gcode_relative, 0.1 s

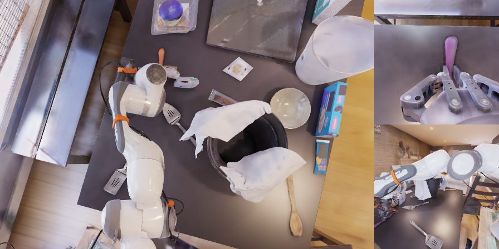R 702 406 15, -6 34 -94, 97 23 2, 17. Camera 519 72 1431, 10 5 -99, 47 -88 0

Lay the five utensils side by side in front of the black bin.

G91 G1 X-1.5 Y-0.8 Z10.4 A0.0 B0.0 C0.0 S0.4
